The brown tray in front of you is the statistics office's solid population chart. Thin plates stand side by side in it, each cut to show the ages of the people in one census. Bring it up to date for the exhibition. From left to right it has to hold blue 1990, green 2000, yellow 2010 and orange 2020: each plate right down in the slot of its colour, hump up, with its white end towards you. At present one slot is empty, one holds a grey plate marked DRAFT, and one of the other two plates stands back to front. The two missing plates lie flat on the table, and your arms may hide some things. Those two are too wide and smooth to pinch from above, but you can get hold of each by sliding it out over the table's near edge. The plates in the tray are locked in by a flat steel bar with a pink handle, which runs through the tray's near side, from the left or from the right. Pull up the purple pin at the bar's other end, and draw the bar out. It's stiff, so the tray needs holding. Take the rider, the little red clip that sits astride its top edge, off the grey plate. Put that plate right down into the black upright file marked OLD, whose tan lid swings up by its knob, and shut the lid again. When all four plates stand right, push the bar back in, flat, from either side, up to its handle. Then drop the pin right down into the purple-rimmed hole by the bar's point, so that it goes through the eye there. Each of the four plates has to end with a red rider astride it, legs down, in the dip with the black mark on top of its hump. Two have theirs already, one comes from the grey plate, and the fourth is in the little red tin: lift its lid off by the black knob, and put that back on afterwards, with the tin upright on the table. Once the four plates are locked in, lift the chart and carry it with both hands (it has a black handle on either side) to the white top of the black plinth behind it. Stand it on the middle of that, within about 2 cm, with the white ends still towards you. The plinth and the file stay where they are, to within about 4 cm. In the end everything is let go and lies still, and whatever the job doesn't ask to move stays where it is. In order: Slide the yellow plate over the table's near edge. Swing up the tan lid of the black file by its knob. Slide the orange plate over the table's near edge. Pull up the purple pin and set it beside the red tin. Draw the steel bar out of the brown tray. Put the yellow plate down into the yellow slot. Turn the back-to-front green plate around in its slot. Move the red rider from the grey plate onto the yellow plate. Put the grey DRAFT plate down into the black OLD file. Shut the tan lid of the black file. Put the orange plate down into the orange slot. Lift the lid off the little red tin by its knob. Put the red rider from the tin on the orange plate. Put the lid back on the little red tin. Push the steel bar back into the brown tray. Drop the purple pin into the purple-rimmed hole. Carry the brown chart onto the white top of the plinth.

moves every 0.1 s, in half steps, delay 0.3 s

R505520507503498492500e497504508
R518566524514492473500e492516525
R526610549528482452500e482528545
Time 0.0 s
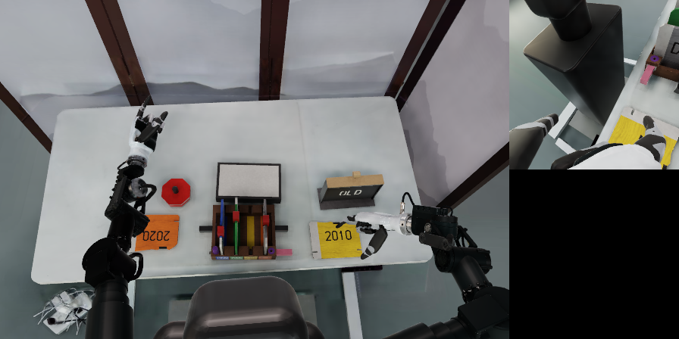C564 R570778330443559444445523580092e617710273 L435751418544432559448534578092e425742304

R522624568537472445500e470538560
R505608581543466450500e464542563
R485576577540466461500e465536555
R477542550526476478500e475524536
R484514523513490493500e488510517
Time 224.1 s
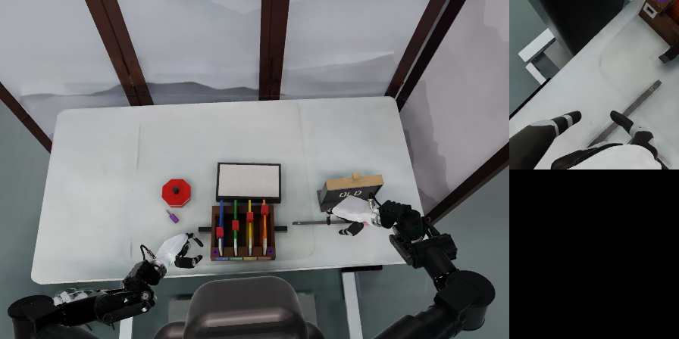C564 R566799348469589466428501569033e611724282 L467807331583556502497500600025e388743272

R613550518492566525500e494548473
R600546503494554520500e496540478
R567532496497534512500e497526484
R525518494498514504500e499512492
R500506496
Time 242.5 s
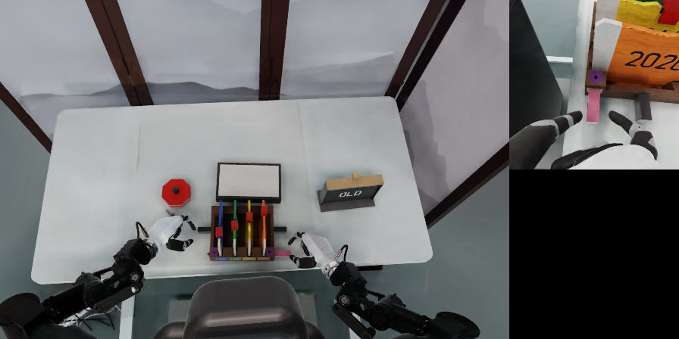C564 R532803330428569499492493599030e610744265 L461796339574567495511495599026e386738272

L500502500502502502500e502500502
L498508504505506511500e503500506
L493516509508512519500e505502511
L493524513514520527500e509506515
L489532515517524534500e511508517
L486534519520526540500e514508519
L480536524522530546500e516508524
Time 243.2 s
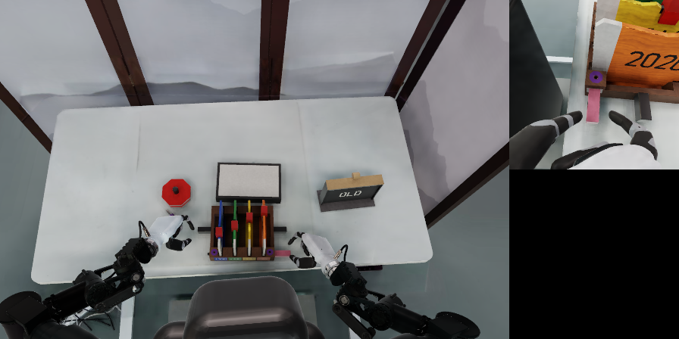C564 R532803330428569499492493599030e610744265 L460798341566575494517492598026e386738273

L475534530522530548500e518506526
L473532536524530550500e518506526
L472526538523530552500e520506526
L472518538523528552500e518506524
L474510540524526548500e518504522
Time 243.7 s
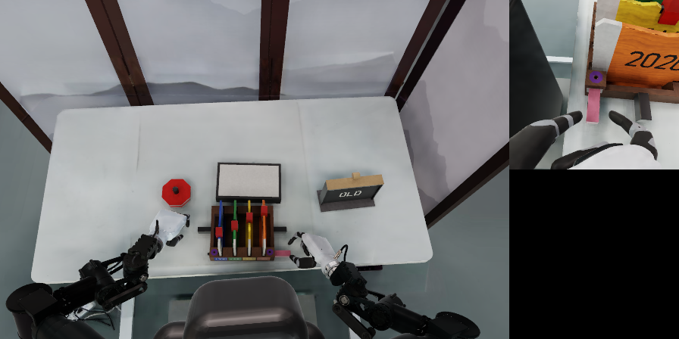C564 R532803330428569499492493599030e610744265 L453808346530595498546487588026e389739278

L477506536520522542500e516504520
L481502532517518536500e514502517
L488498525514512527500e511502513
L497496516509508515500e507502509
L503498506504504504500e504500504
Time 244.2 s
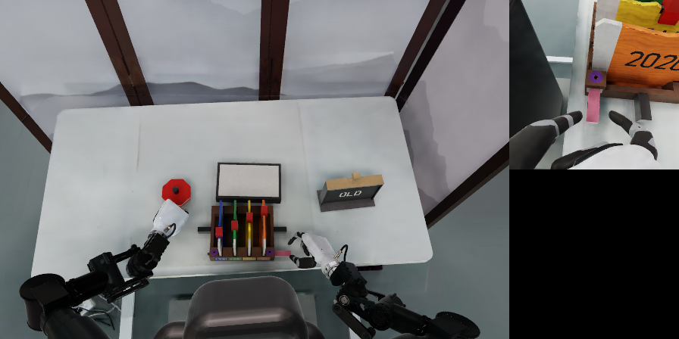C564 R532803330428569499492493599030e610744265 L445812356488598516568497573026e393740283

hold
hold
hold
hold
hold
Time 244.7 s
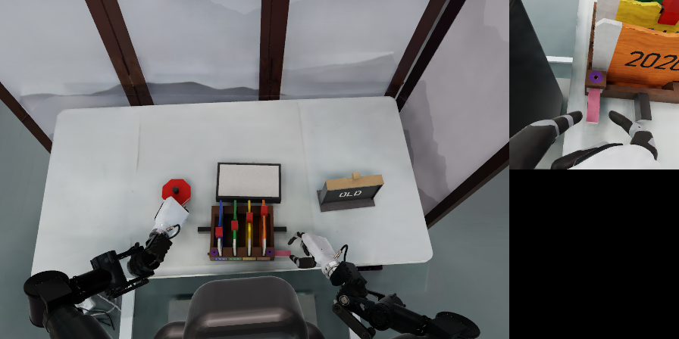C564 R532803330428569499492493599030e610744265 L443812358480596521572500570027e394741284

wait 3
L498510500
L498522502500498500500
L498528500498496500488
L502528498498498500488
L502518496500500500494
L500510496
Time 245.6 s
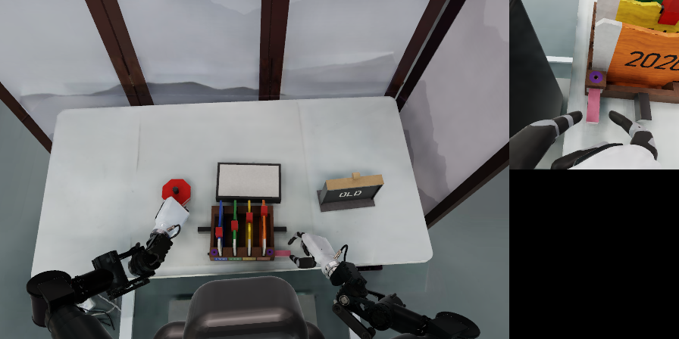C564 R532803330428569499492493599030e610744265 L443814359479595522571499570026e395742285

L500504498500500500483e501494508
L500504498498500500483e501492508
L500500500498500500491
L498500500500500500491
L498500500500500502491
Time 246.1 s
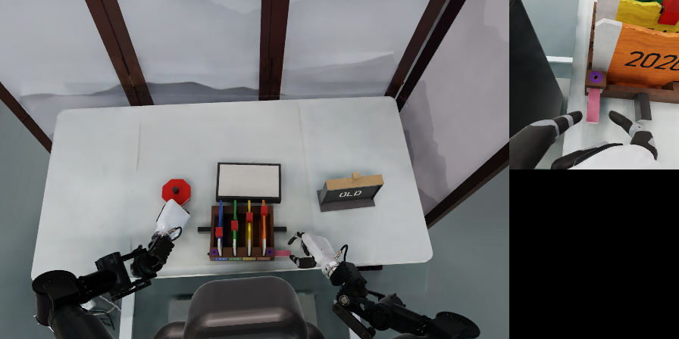C564 R532803330428569499492493599031e610744265 L444817358479596521571499571013e397743285

hold
hold
L496460496496498496491
L495418491495496491491
L481414490489492483491
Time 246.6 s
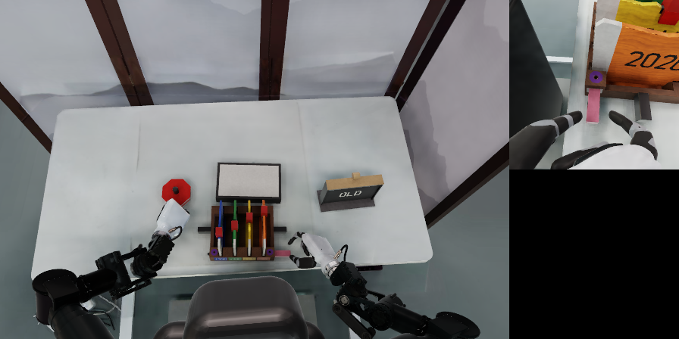C564 R532803330428569499492493599031e610744265 L443817358479595521571500571013e396742285

L472438481482490478491
L466450479480488478491
L468450479480488476491
L468450479480488476491
L466450477480486476491
